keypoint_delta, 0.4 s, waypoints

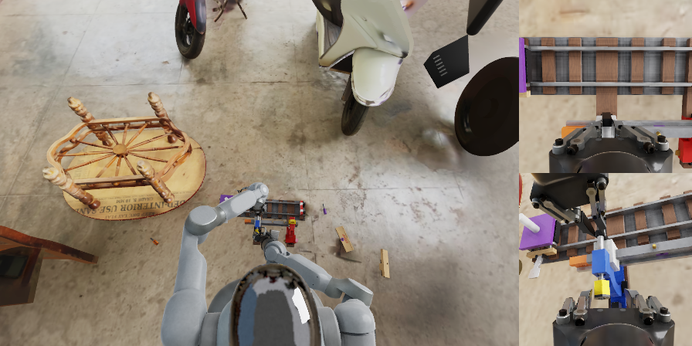R -17 1419 387, -25 82 52, 94 33 -6, 47. L -22 1414 488, -2 100 -1, 100 1 -4, 14. Camera 1541, -1 88 47, 100 1 0

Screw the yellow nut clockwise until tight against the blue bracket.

R459491503552532494569492494 L499500500487500501515500500
